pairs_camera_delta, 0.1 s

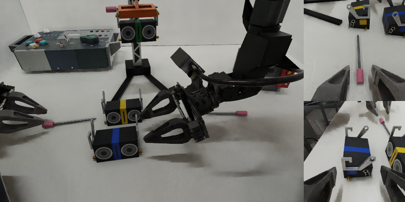R -8 50 369, -91 41 8, -15 -50 85, 66. L -259 35 421, 89 20 42, 22 60 -77, 31. Camera 315, -2 -79 -61

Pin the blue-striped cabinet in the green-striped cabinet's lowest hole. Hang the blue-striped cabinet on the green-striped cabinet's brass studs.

R: position x=+0 y=+8 z=+3 rotation rx=-0.7 ry=-0.3 rz=+0.6 grip=+1 | L: position x=+0 y=+0 z=+0 grip=-1
